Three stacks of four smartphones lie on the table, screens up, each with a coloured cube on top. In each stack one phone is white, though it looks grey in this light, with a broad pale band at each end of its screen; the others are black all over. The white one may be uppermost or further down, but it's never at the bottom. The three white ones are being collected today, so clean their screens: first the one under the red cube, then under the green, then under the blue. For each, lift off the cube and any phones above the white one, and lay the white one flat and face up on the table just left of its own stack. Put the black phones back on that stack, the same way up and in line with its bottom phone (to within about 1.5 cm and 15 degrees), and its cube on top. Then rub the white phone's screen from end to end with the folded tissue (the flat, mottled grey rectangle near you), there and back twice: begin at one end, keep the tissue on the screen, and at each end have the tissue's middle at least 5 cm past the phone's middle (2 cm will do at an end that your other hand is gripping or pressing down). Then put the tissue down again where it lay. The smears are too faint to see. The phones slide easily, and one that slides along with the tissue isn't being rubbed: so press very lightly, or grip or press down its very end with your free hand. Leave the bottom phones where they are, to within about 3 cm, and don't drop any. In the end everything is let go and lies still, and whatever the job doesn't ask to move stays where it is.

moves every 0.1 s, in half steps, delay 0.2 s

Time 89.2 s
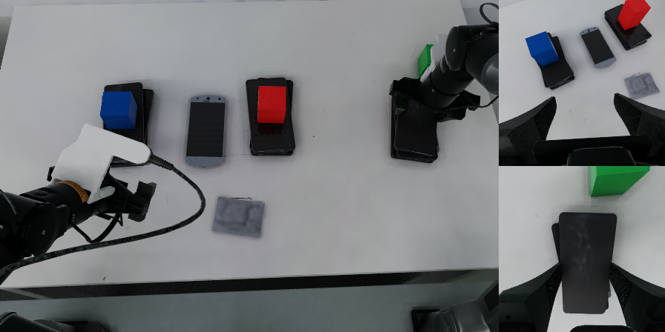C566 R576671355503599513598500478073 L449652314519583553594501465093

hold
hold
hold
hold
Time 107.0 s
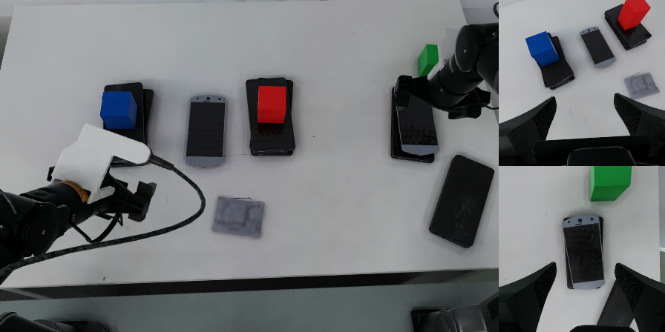C566 R576664353504598519598500482093 L449652314519583553594501465093

hold
hold
hold
hold
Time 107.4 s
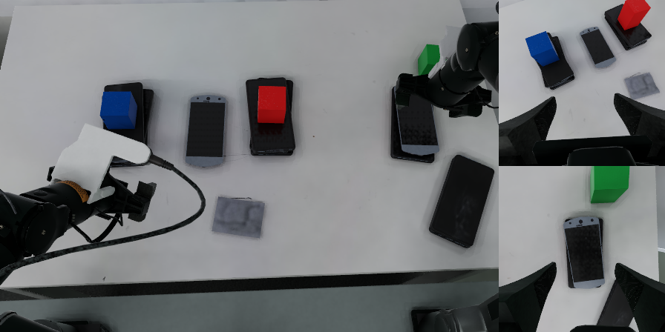C566 R576663353504598519598500482093 L449652314519583553594501465093

R503518511494488500500
R504534518492480500500
R504534518492480500500
R507540507492486500500
R507536504493490501500
R506536503494490500500
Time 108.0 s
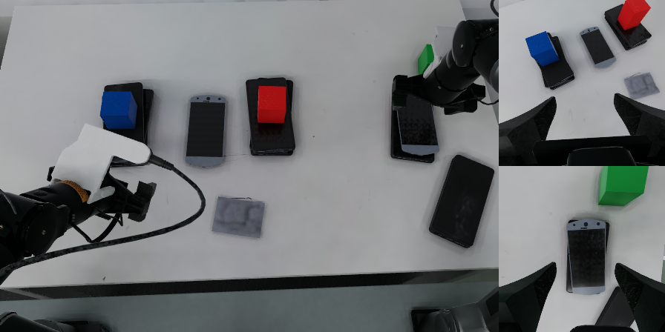C566 R575666355502599516600500491093 L449652314519583553594501465093

R506532506497492500500
R506528506497494500500
R506522503
R504520501
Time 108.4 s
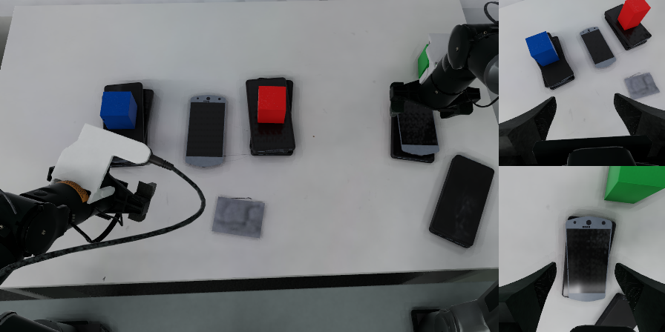C566 R576671355501599513600500497093 L449652314519583553594501465093

R506520503
R504524501
R504522499
R506518497
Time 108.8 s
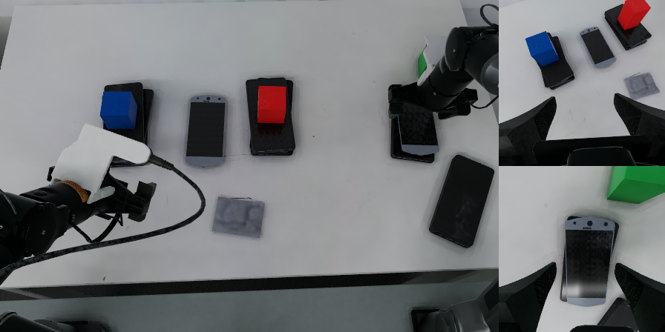C566 R576673356501599513600499498093 L449652314519583553594501465093

R506514497
R506512497500500500495
R504510496500500500495
R504510496499500501490
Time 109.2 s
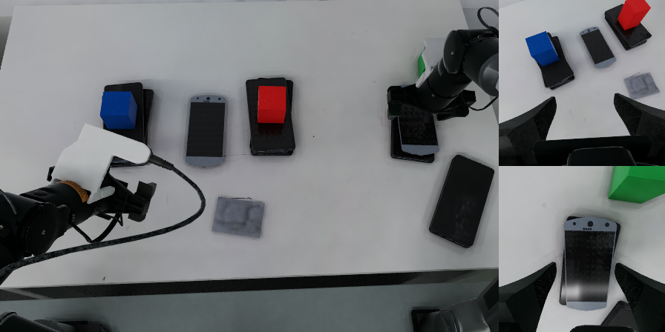C566 R576674356501599513600500498092 L449652314519583553594501465093

R503506497499500501490
R503504500500500500490
R500502500500500500490
R500502500500500500490
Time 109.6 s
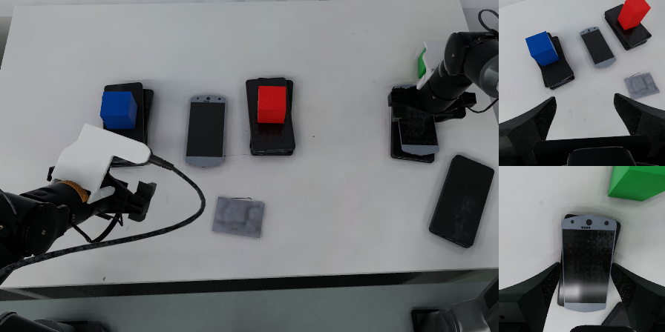C566 R576675356501599513600500498079 L449652314519583553594501465093

R499502499500500500490
R499502499500500500490
R500500500500500500495
R499502499500500500495
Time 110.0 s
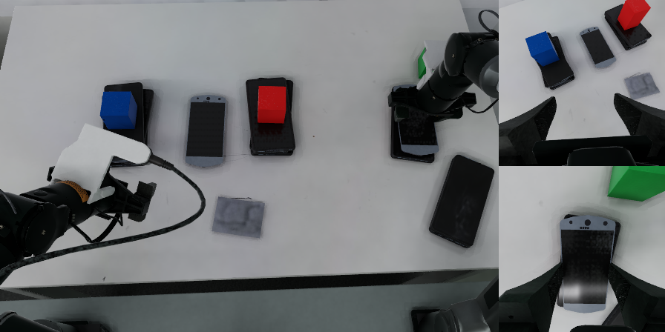C566 R576675356500599513600500498070 L449652314519583553594501465093

R499502499500500500495
R499502499500500500505
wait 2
R490482499
R479462498
R452460497499504501500
R426460500
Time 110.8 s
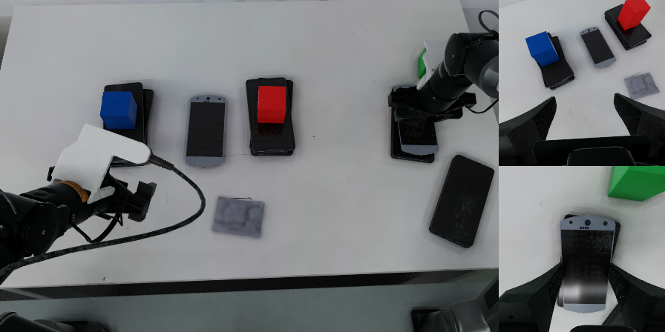C566 R576675355500599513600500498070 L449652314519583553594501465093

R418462505
R415466508506504500500
R415468505504504499500
R419470504
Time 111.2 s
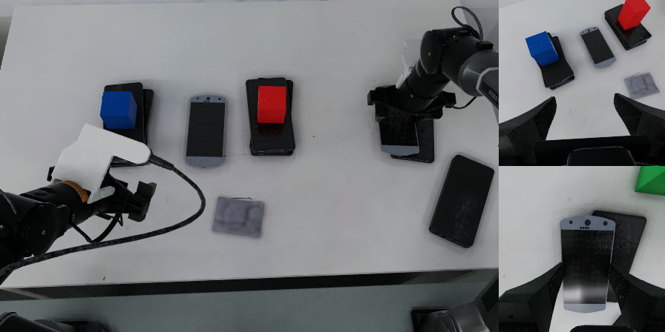C566 R566673354500599511600501497070 L449652314519583553594501465093

R448474504
R462492504
R469504505503504497500
R470510507
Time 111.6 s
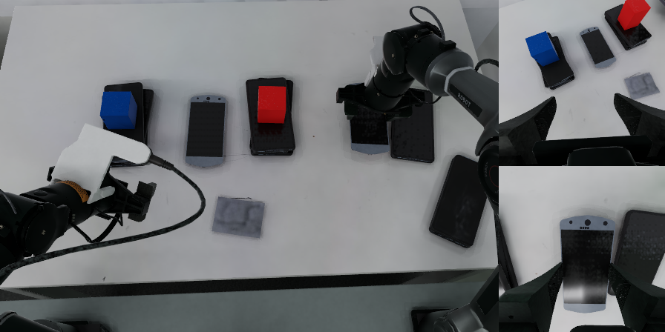C566 R552671354500599512600501496070 L449652314519583553594501465093

R470508510
R474504511
R482500510
R484498510
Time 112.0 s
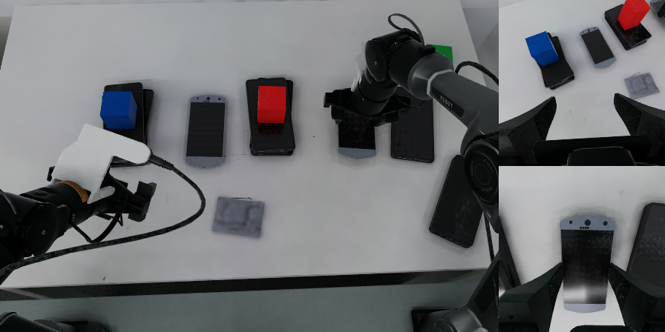C566 R547675353500599511600500493070 L449652314519583553594501465093

R490494510
R496496510
R499498510
R500504508
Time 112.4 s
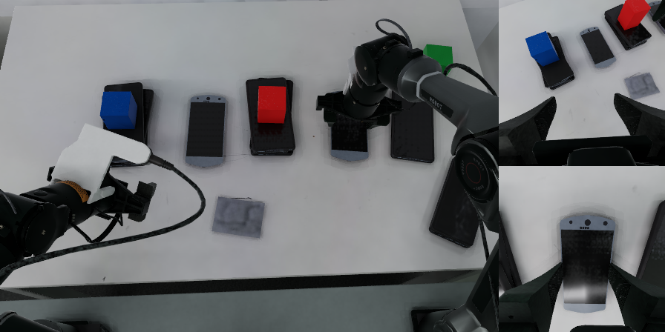C566 R545677353501599511600500493070 L449652314519583553594501465093

R500502506
R501500504
R501500504
R501500504
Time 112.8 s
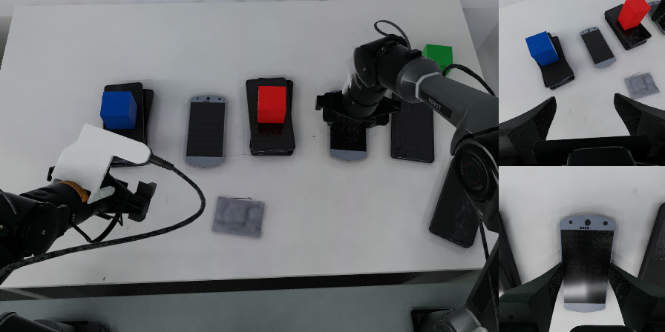C566 R545678354501599512600500493070 L449652314519583553594501465093

R501500504
R501500504
R501500504
hold
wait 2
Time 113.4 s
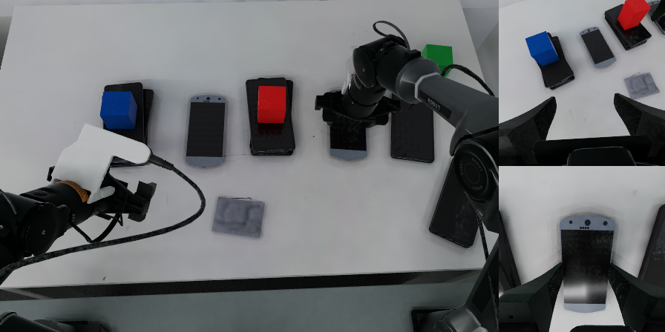C566 R544678354501599513600500493070 L449652314519583553594501465093

R500500503500500500514
R501500501500500500514
R500498500500500500509
R499492499
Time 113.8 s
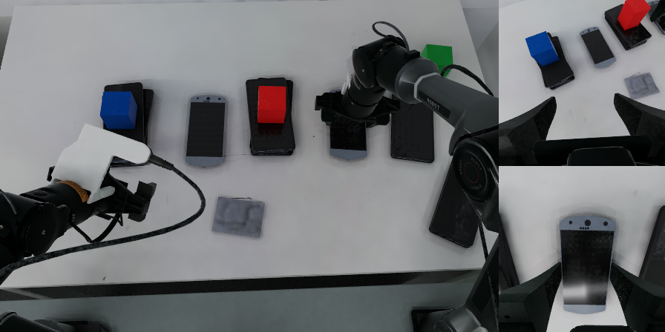C566 R545678354501599513600500493074 L449652314519583553594501465093

R499494499
R500494500
R503472497
R504452496500504500500
R526450478500508500511
R547458459500514500511
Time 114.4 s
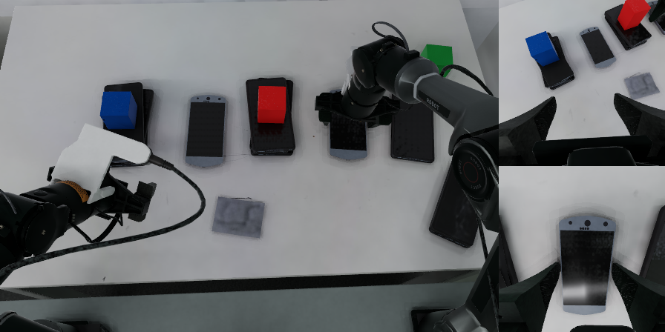C566 R545677355501599513600500493083 L449652314519583553594501465093

R555472454500516500506
R564484448500518500500
R567490445501518499500
R567494448503518500500
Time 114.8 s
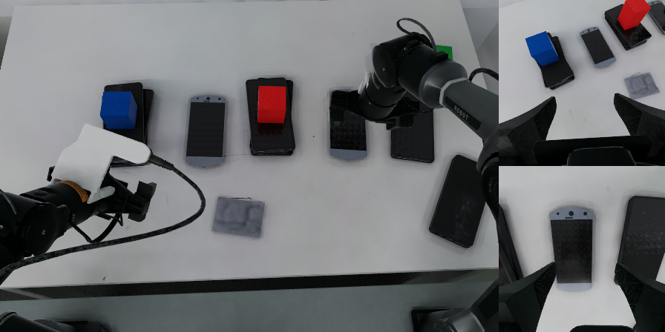C566 R551670349502599514599500489093 L449652314519583553594501465093

R568496450504518499500
R568498450503518500500
R565500450501516499500
R565500450501516499500
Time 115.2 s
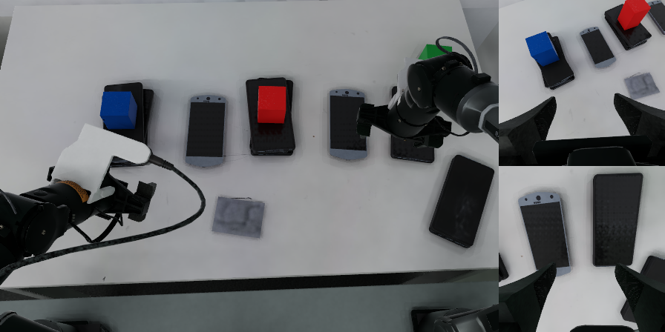C566 R561667339504599515598500479093 L449652314519583553594501465093

R567500448501516499500
R565502450501516499500
R567502448501514499500
R567504448499514499500
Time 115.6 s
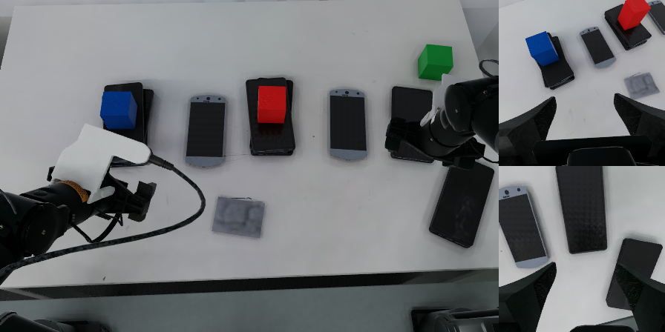C566 R571665331505598517595500470093 L449652314519583553594501465093

R561504451499512499500
R543508466497508500500
R536510471497508500500
R531510472497508500500
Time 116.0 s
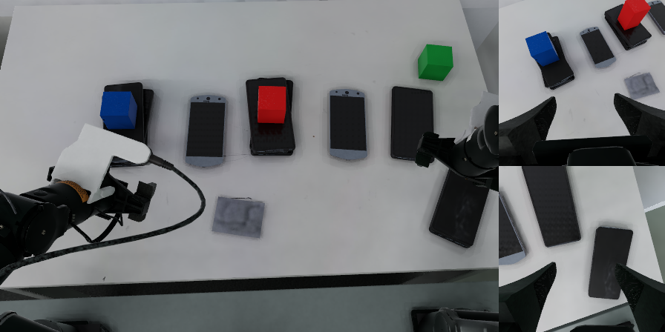C566 R582663322508598519593500463093 L449652314519583553594501465093

R530512473496508501500
R524512479496506501500
R520514483496504501500
R514514483494504503500
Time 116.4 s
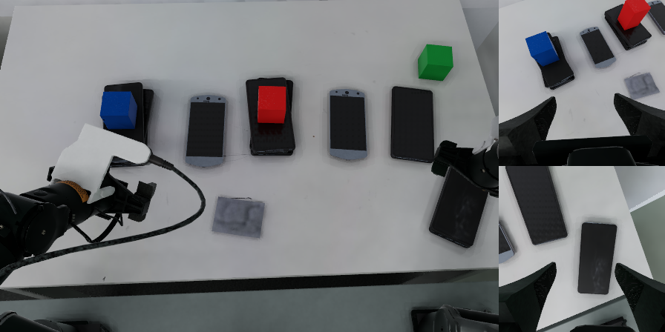C566 R586662319509598520591500459093 L449652314519583553594501465093

R513514485496504504500
R511514486496506504500
R511514486494506503500
R510514487494504503500
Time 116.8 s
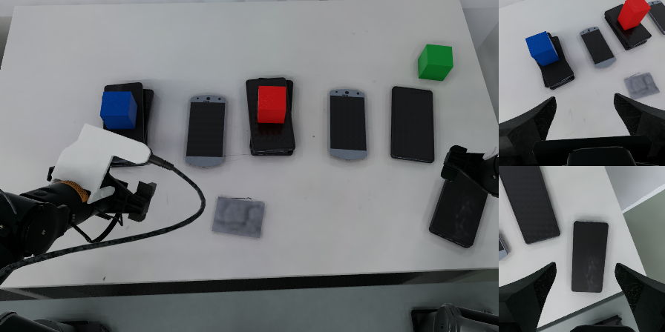C566 R590662316510597520591499458093 L449652314519583553594501465093

R506516492494504503500
R503516494493502504500
R500518494493502504500
R499516496493502504500
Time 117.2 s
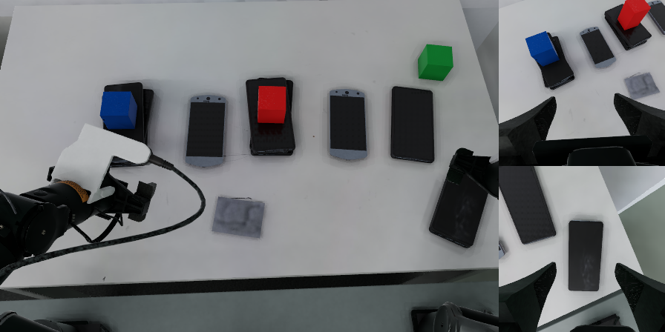C566 R591661315511597521590499457093 L449652314519583553594501465093

R499516496493502504500
R499518496493502504500
R499516496494502503500
R499512499
